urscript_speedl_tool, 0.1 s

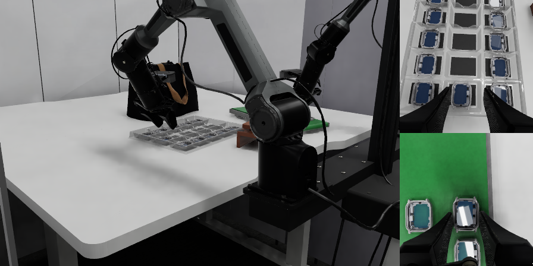R 318 254 1210, -19 91 37, 88 -1 48, 37. L -92 243 989, 36 85 39, 77 -4 -63, 45. Camera 302, 0 27 96, 100 0 0

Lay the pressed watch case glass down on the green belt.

speedl(in_tool([-0.016, -0.004, 0.013, 0.04, 0.00, -0.14]), a=5) # right
rq_move(177) # right
speedl(in_tool([-0.005, 0.001, 0.011, 0.01, 0.03, -0.07]), a=5) # left
rq_move(140) # left
